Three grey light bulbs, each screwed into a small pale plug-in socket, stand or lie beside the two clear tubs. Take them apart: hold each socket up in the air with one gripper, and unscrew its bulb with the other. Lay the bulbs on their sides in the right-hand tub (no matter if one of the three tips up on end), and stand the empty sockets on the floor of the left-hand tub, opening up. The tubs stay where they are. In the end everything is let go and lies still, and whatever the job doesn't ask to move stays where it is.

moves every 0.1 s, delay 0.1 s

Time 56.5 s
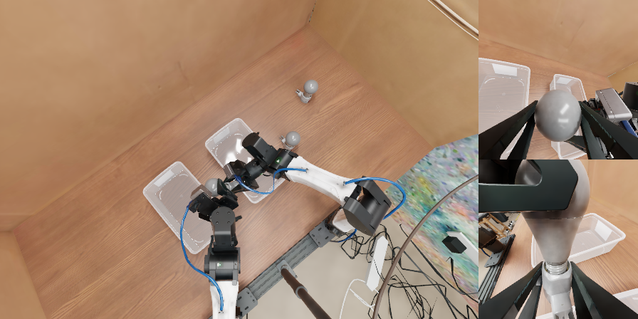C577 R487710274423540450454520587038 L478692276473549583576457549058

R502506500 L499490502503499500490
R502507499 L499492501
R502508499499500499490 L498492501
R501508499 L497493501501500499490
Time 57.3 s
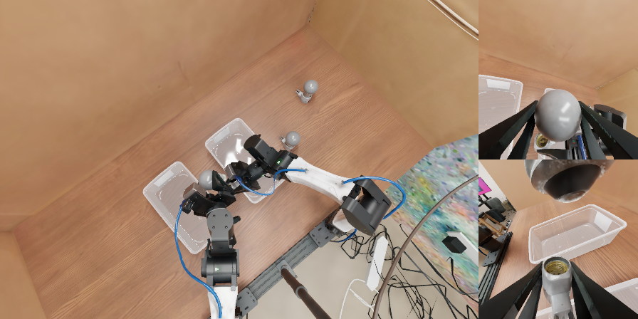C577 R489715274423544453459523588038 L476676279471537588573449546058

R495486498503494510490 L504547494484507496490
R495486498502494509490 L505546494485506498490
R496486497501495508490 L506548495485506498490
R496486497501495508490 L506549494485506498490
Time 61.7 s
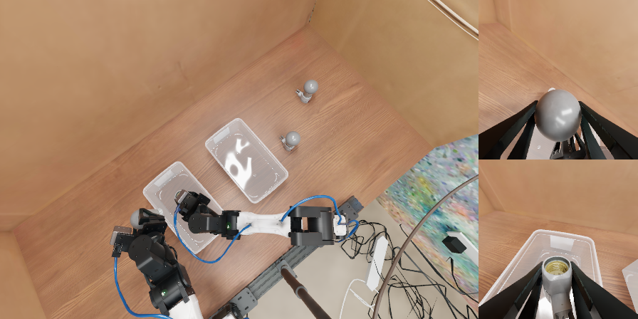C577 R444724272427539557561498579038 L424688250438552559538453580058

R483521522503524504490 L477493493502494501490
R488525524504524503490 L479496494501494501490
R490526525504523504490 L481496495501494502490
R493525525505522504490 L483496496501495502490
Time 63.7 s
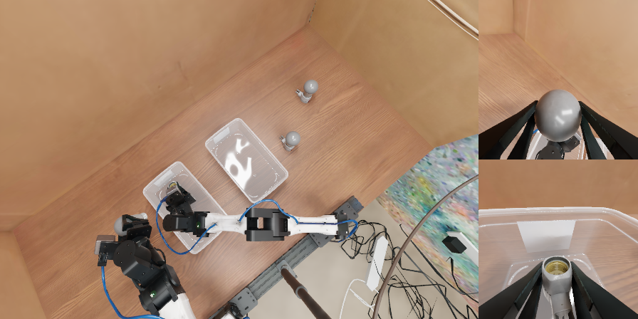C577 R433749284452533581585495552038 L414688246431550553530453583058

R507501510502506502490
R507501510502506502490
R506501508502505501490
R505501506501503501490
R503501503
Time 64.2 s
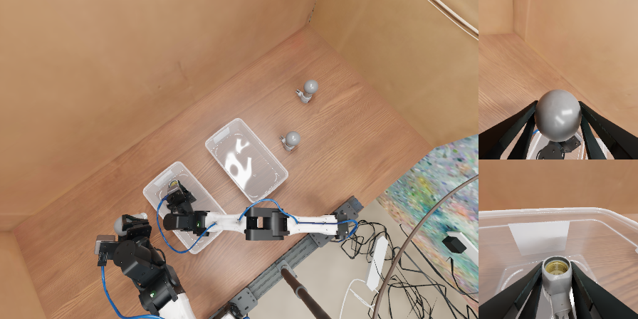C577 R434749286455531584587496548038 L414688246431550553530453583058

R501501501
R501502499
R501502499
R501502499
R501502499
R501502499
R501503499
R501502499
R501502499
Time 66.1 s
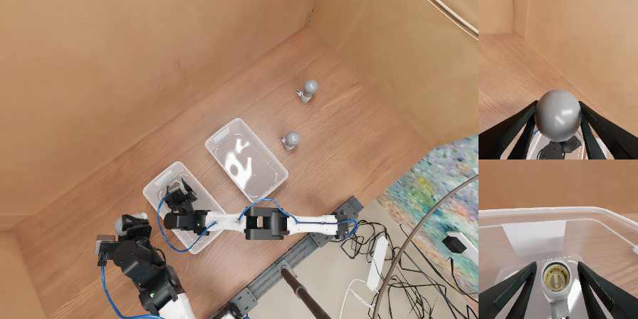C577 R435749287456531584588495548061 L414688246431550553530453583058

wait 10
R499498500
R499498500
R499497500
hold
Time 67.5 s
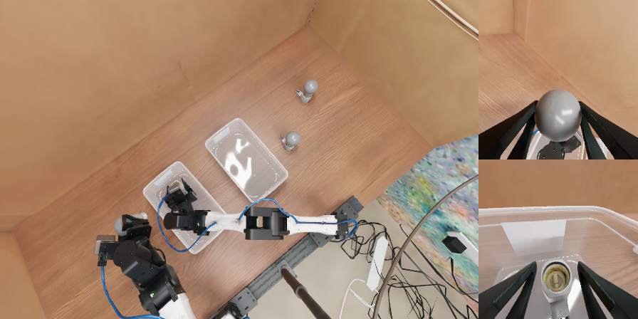C577 R435749287456531584588495548061 L414688246431550553530453583058

hold
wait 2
R500491498499499502500 L493496507499501498490
R500482497498499503500 L486492513499502497490
R500468494496497505500 L492493525498505493490
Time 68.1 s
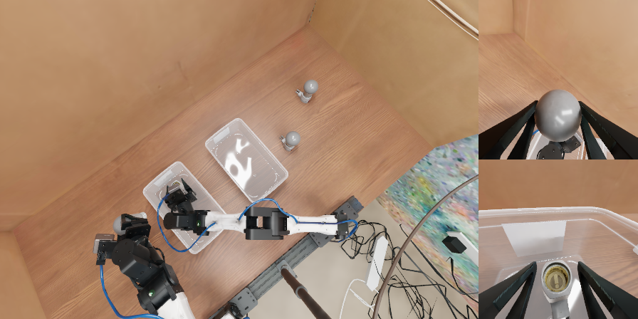C577 R435749287457532584588495547061 L411686249433552553530454584058

R501453491495496508500 L502497532496508490490
R500444490495496510500 L508498532497508490490
R502436489494495511500 L520502532498508492490
R506439486493494509500 L531506531497508492490
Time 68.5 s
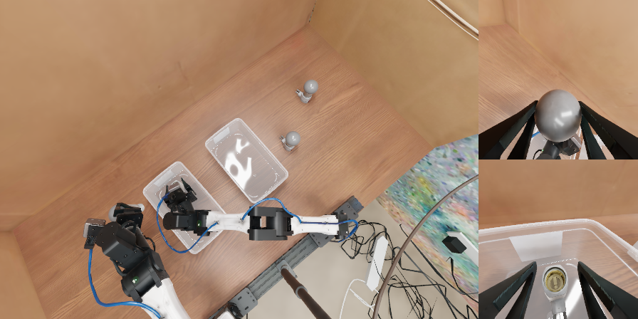C577 R436739286454532583588501548061 L412686257441561553530455584058

R509443484492493507500 L537510531496507491490
R506456485493493506500 L526507522498504493490
R512459484493493506500 L525509519498503494490
R520462484493493503500 L529510517496503494490
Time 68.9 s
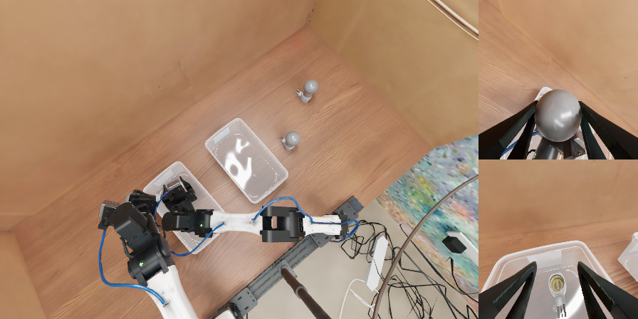C577 R440726284450535579586507551061 L423689266452568555533456584058

R525458483492492502500 L536512521495504493490
R518459485493493504500 L526510516496502495490
R522461489493494504500 L527512514495501495490
R518476491495495503500 L517509508496500497490
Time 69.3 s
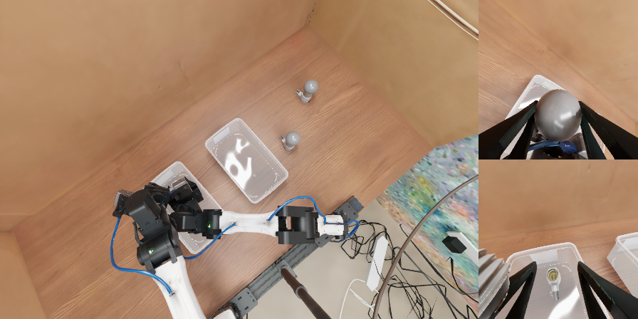C577 R446717282448539576584510553061 L432691271458573553534458584058

R512487492496496502500 L510505505
R506493493497496501500 L501502500
R504493494498496501500
R505493494498497501500 L500502499
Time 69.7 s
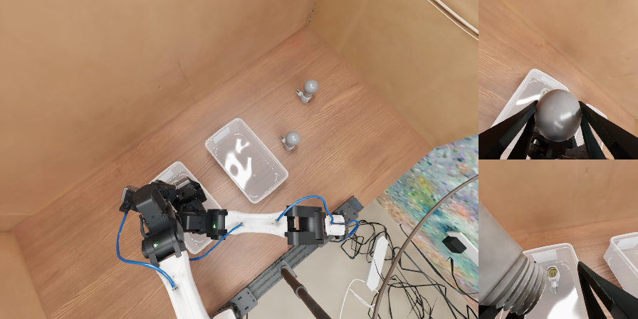C577 R448716281447540574584511554061 L435692272460574553534458584058

R505492495498497501500 L500502499
R503490496499497502500 L500502500
R501490497
R500494498
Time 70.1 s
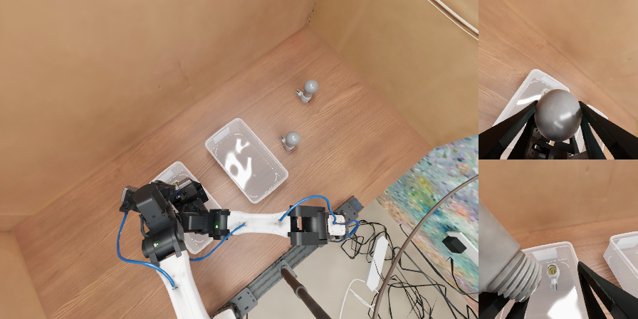C577 R449714281445541573582513555061 L435693272459575552533459585058

hold
hold
hold
hold
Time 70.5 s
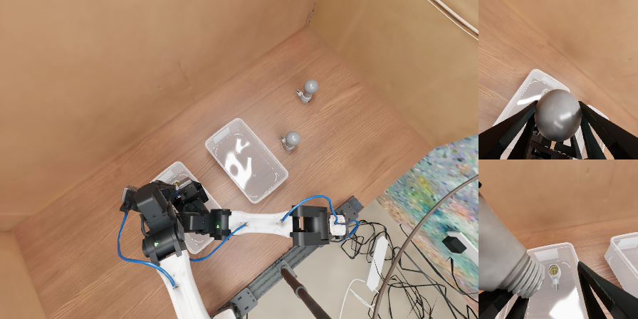C577 R449714280444541572582514556061 L435693272458575552533460585058

hold
R507505498500500498500 L502495508501500499490
R514509498499500496500 L504490517501501499490
R526512497498500493500 L509490523502502498490
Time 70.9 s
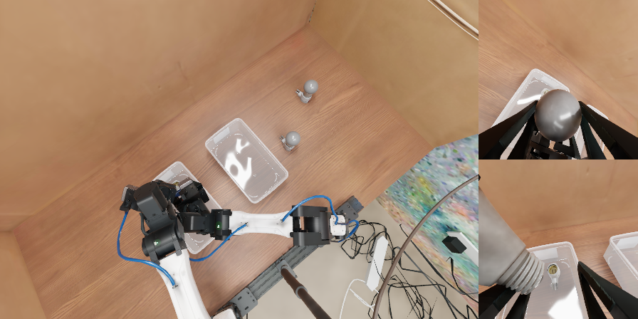C577 R451716280445542572582512556061 L435691274459575552533459585058

R534513497498500492500 L512492523502502497490
R528509498498500494500 L510496516501501496490
R529507499498500494500 L511501512500502496490
R534509500497500493500 L513505508499502496490
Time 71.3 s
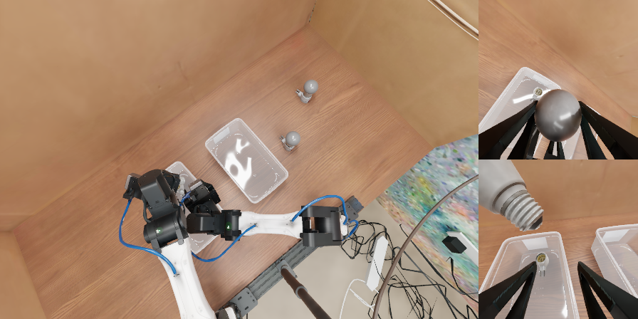C577 R461719279448547571582505557061 L439690280462576553534459584058

R540510502497500492500 L517508507499503496490
R541506505497501493500 L520510507498504496490
R542504509496502493500 L521512507497504496490
R542503511496502493500 L521516506496503495490
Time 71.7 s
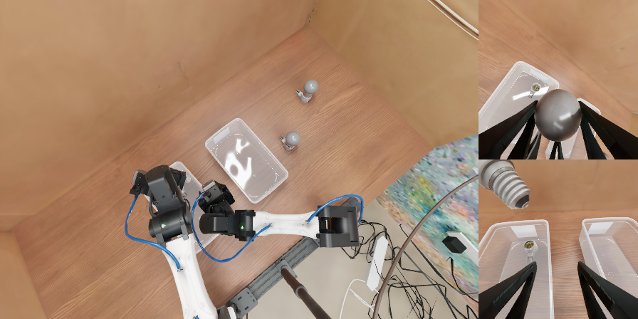C577 R475721278452554569581497558061 L444692282466579552536460584058

R531503512496502496500 L516513505497502496490
R532503515496503496500 L520513507497503496490
R536504517495503495500 L526515508496503495490
R541504520494503494500 L532519511495504495490
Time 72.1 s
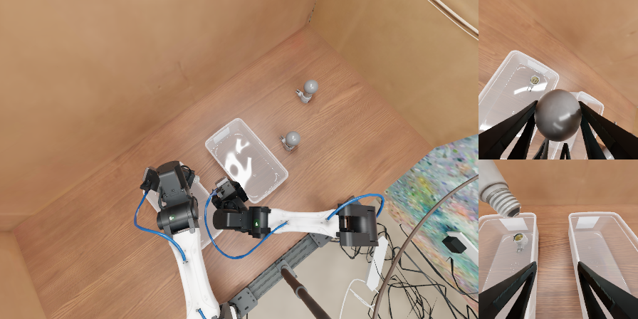C577 R487720281456559567582496558061 L451697284470582548537463585058

R531502517495502496500 L524516509496503496490
R530502516495502497500 L525515509496502495490
R534505517494502496500 L529513510496502495490
R540505521493502495500 L537514513496503494490
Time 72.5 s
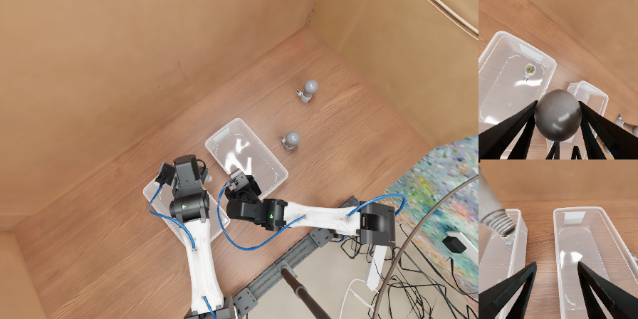C577 R500719287459564565583497555061 L463703288476587544540468586058

R530503517494502496500 L530512511497503495490
R529504515494501496508 L530512510497502494490
R533507516493502496508 L532512510497502493490
R540507519493503496500 L539514512497502492490
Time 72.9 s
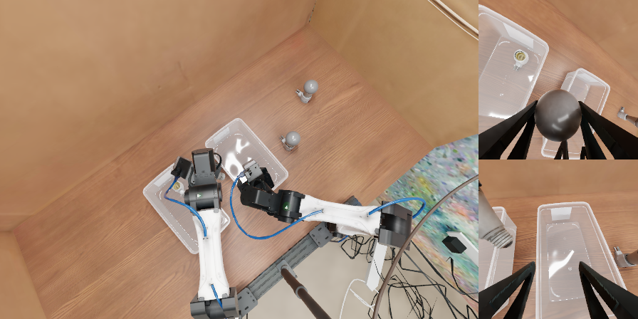C577 R511718293462569562585499553069 L473707291481590540541470586058

R530505515494502497500 L533512510497502493490
R529506513494501497510 L533514509497501492490
R533509514494502496510 L534515509497501491490
R540510517494503495505 L539517510497501491490
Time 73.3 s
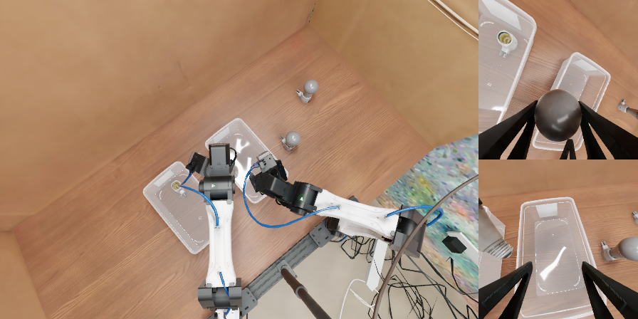C577 R521718297465571560587501550078 L482710294487592538542471586058

R530508513495502496500 L533515508497501492490
R530508513495502496512 L532517507497501491490
R533510513495503496512 L532519507496500491490
R540510516495505496506 L537523508496500490490
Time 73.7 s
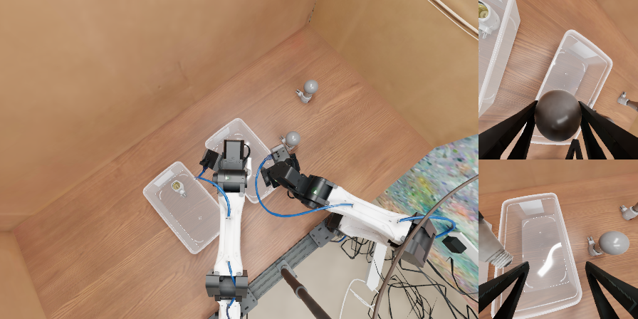C577 R532718302469574560589501546089 L493715297493593535541471586058

R530509512496503497500 L532521506496500491490
R530509513496503497505 L531524504495500491490
R533512514496503496505 L529525505495499490490
R539512517496505496500 L532530504494499490490
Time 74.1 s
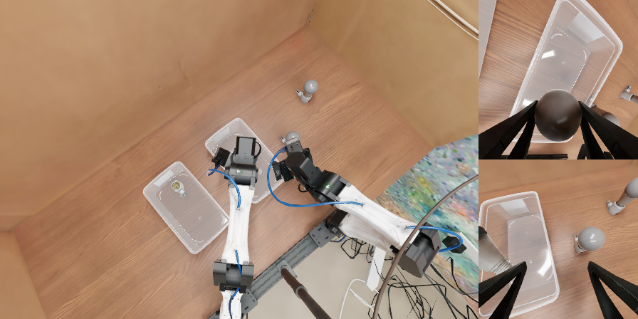C577 R543719308473575561592501539093 L503722299499595531540472587058

R529511512497503497500 L527526501494500491490
R522512511497501497500 L525529500494500491490
R519513512496501498500 L524531500494500491490
R520513515497502498500 L524536500493500491490
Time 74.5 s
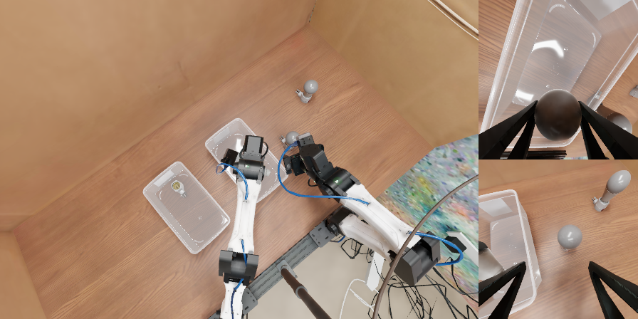C577 R552720312477576561594500535093 L510732299505597525538475589058

R514512511497501498500 L520529499494501493490
R507512505496499498500 L516527498494501493490
R503511502496499498500 L512522499496500494490
R502511502496500498500 L511522499497500494490
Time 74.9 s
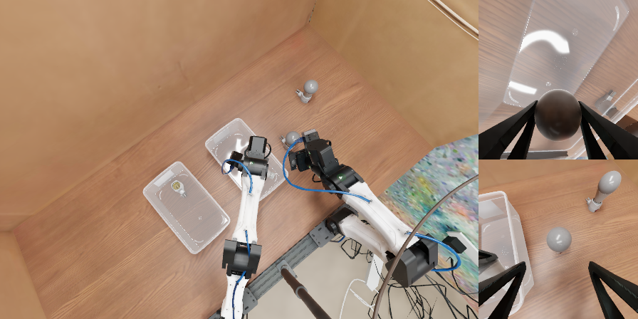C577 R555721315478575562594499534093 L515742299510598518538479590058

R502510502496500499500 L510523498496500494490
R503510502496501499500 L509523494495501495490
R503509502496501499500 L507524493494501496490
R502507501497501499500 L506522493495501496490
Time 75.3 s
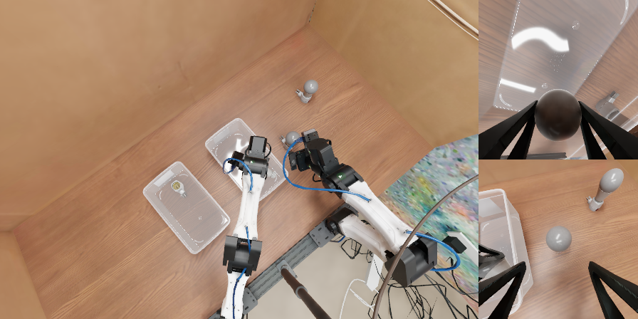C577 R556723315479577560594499534093 L516745300512598517538479590058

R501504501 L505521493496501497490
L504520493496500497490
L504521491495500497490
L504520491496500497490
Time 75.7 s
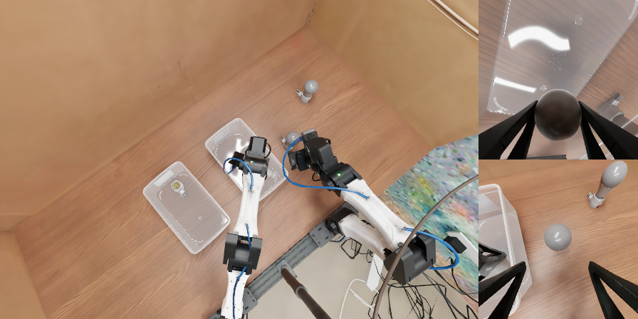C577 R556724315480578559594499534093 L517747300513598517537479590058

L504519491496501498490
L503516490495501498490
L503512492496501498490
L503512492496500498490
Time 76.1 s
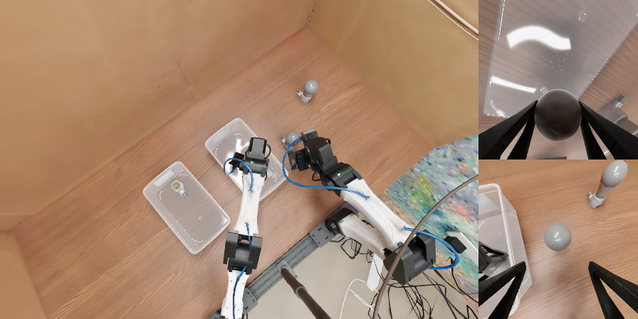C577 R556724315480578559594499534093 L517750299513598516537480591058

L503512492496500498490
L503512492496500498490
L502511493496500498490
L502508495
L501504497
hold
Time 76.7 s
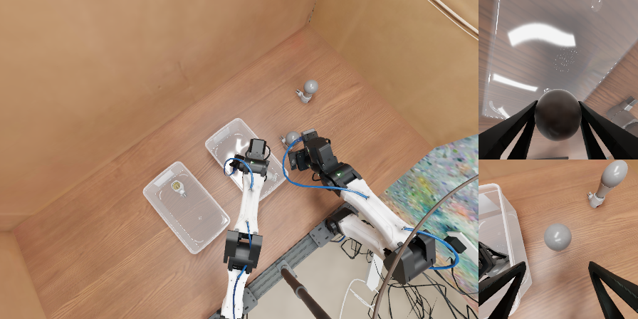C577 R556724315480578559594499534093 L518753298515598513537482591058

hold
hold
hold
L499499501501500500515
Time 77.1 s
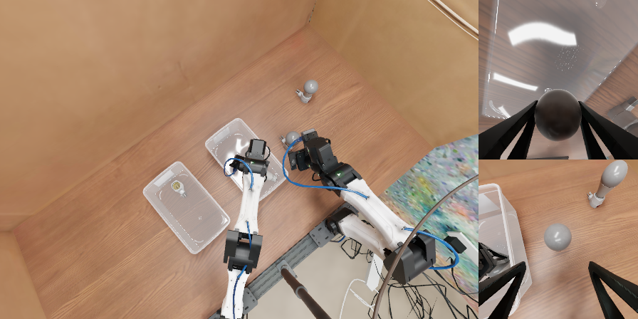C577 R556724315480578559594499534093 L518753298515598513537482591058

L499499501501500500515
L499499500500500500513
L499497501
L500497501
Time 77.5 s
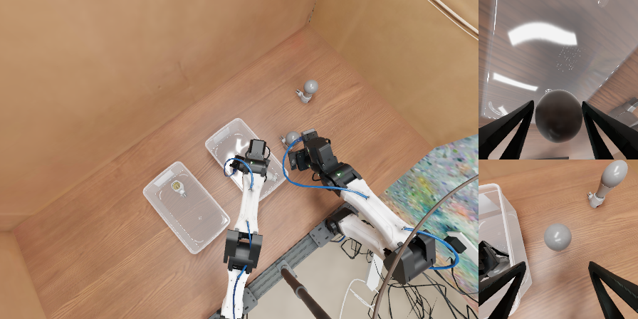C577 R556724315480578559594499534093 L518753298515598513537482591071

L500497502
L500496502
L500497502
L500496503
L500497503
L500497502
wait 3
R497504507
R494509514
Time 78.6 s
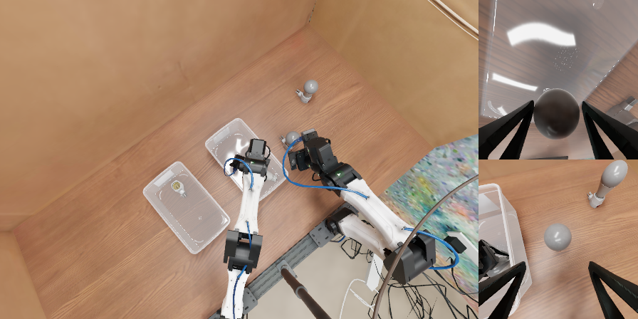C577 R556724316480578559594499534093 L518752298515598514537482591071

R492514521
R492515521
R492512519
R493507516
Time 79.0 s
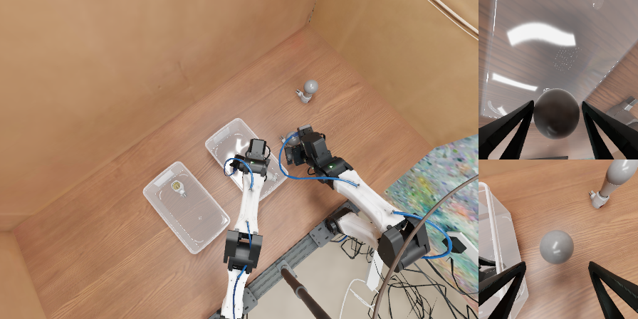C577 R554731322481579559595499532093 L518752298515598514537482591071

R493504515
R494502513
R494502511
R495501510
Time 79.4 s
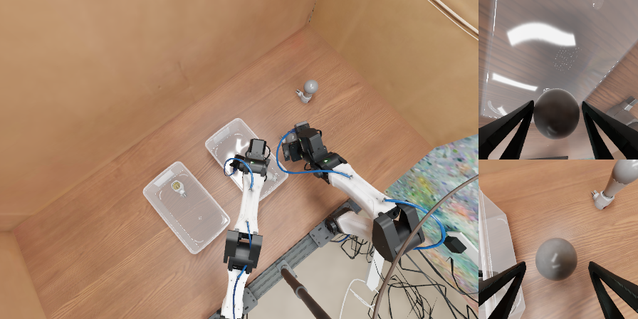C577 R553733326481579558595499532093 L518752298515598514537482591071

R495500510
R495500509
R495499507
R496499506
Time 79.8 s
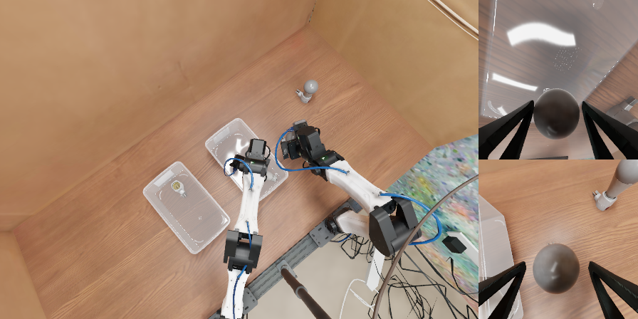C577 R552735328481579558595499533093 L518752298515598514537482591071

R496498507
R497497506
R497496505
R497496504
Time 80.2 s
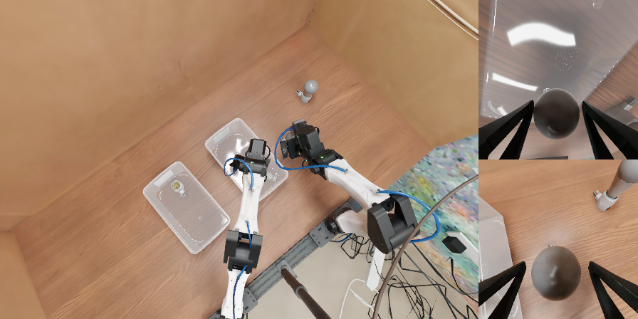C577 R552735328481579558595499533093 L518752298515598514537482591071

R497496504
R497496503
R497496503
R497497503
R498498502
hold
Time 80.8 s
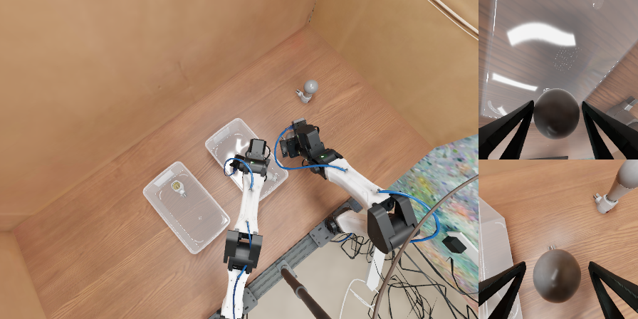C577 R551734329480578559594499534093 L518752298515598514537482591071

hold
hold
R500500500500500500460
R500500500500500500460
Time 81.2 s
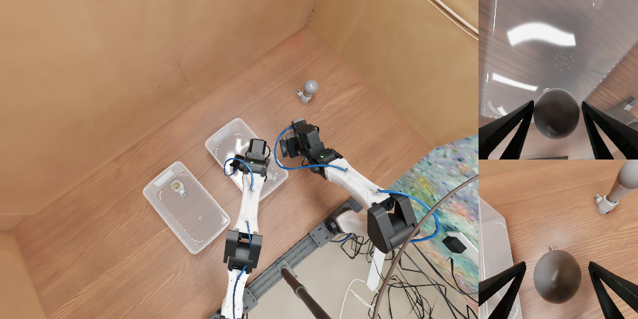C577 R551734329480578559594499534073 L518752298515598514537482591071

R500500500500500500460
R500500500500500500460
R500500500500500500460
R500500500500500500460
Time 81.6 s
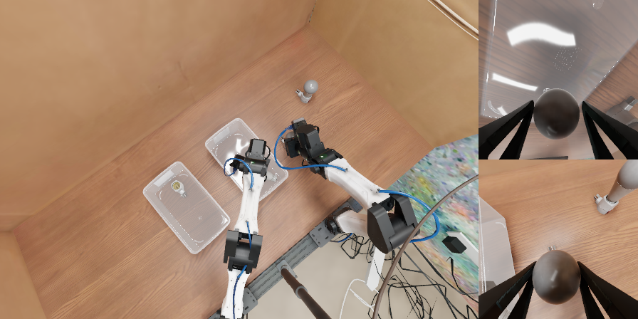C577 R551734329480578559594499534058 L518752298515598514537482591071

hold
R500490500 L500492499
R500480499 L501485498500499499500
R499459494501502502490 L502468499500496497500
R497440489503504505490 L503454499501493495500
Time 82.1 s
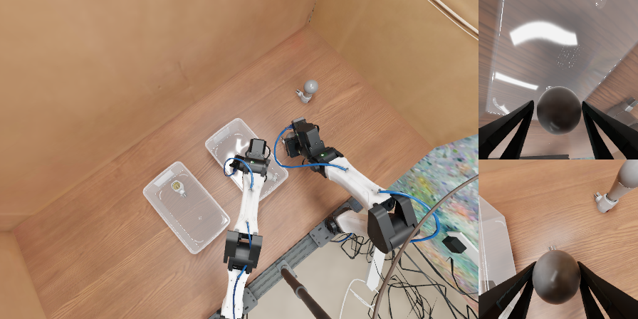C577 R552730327482581555594498533058 L518749296516598510536485592071

R493426483506507509490 L501441501503487492500
R489423477507510511490 L499435500504483489500
R482433468504511512490 L490432498504479486500
R476441466502511513490 L480433496504477485500
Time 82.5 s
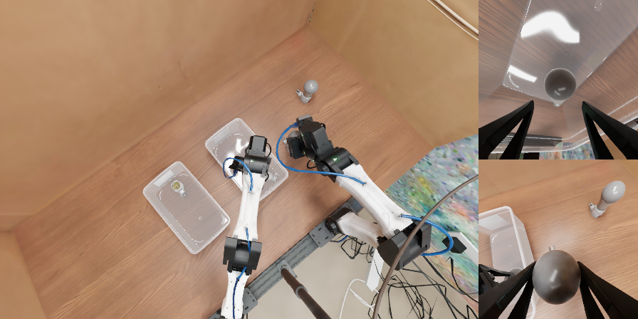C577 R548710320477578558595505531058 L519736294522597510524484596071

R473458469500510512490 L474444492502478486500
R473472473498509511490 L474457487500481487500
R474481474496509509490 L477468481498484488500
R483487482497508506490 L484479482497489491500
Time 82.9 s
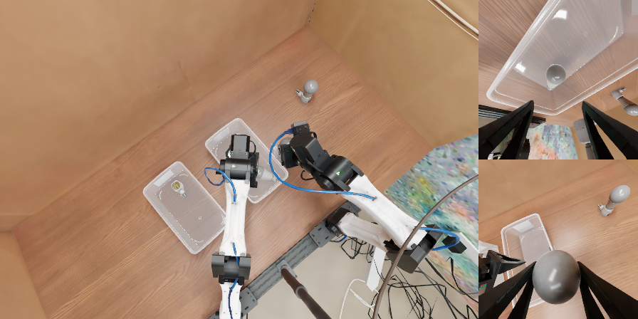C577 R537699309471578556595516528058 L510722293531593518501481598071

R480493483497508505490 L484481482497489491500
R478498481496507503490 L482479480498488491500
R471500476495505504490 L477476477498487490500
R479499483496506503490 L480477481499489492500
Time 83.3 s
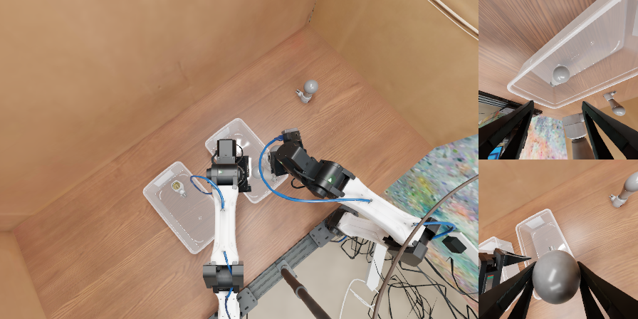C577 R527698301468580551594521526058 L503718288536591518488485598071

R480499483496506503490 L482477482500489491500
R476499481496506503490 L483480480499488491500
R470500477496506504490 L479479477498487490500
R478501483497506503490 L483481481499489492500
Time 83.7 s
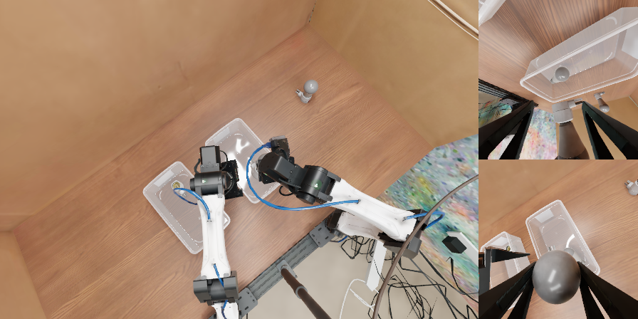C577 R517699294466582546594525524058 L496712283541589522476487596071

R479499484498507504490 L483480481499489491500
R476497483498506505490 L484481478498488490500
R469496479498505506490 L480480476498487490500
R477497484498505505490 L484482480499489492500
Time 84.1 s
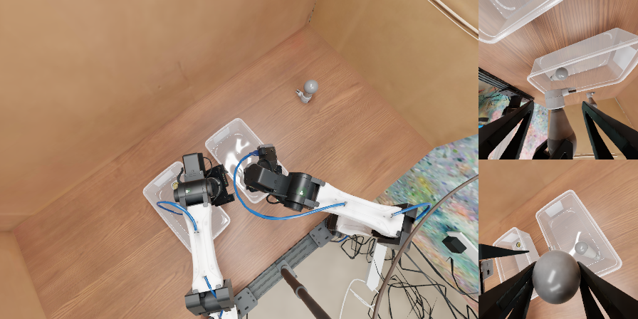C577 R506699287462582543593531521058 L488707277545585526462492592071

R480496487499506505490 L487482481500490492500
R482494490499505505490 L490485481499491492500
R481494489500504505490 L489487481499491493500
R484495491500504504490 L490488484499492494500
